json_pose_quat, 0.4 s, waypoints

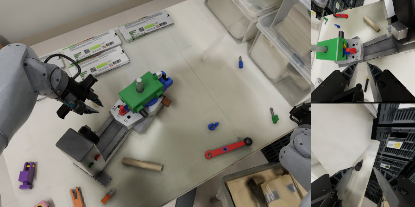R 207 -634 19, 35 -87 -36, -93 -38 0, 51. L 503 13 112, -19 -46 -87, -24 88 -41, 20. Camera 117 23 809, 41 -21 -89, -47 -89 0
{"right": {"position": [0.207, -0.634, 0.019], "rotation": [0.318, 0.684, -0.459, 0.469], "gripper": 0.051}, "left": {"position": [0.503, 0.013, 0.112], "rotation": [0.122, 0.095, -0.962, 0.226], "gripper": 0.020}}

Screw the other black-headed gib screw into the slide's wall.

{"right": {"position": [0.211, -0.641, 0.016], "rotation": [0.316, 0.684, -0.459, 0.471], "gripper": 0.053}, "left": {"rotation": [0.122, 0.094, -0.962, 0.227], "gripper": 0.021}}
